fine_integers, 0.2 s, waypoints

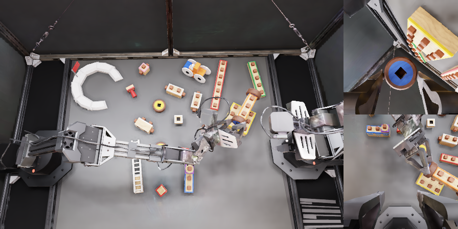R 2 -291 235, 0 42 -91, 100 -1 0, 51. L 86 -224 111, 61 -74 -29, 41 61 -68, 51. Camera -146 0 925, 31 0 -95, -3 -100 -1
153,-29107,23453,-19897,-19753,-4339,5057,8606,-22358,11107,853,20349,-11216,5080

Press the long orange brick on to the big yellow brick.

152,-29099,23465,-19922,-19723,-4345,5144,7168,-22856,11289,798,20254,-11405,1029
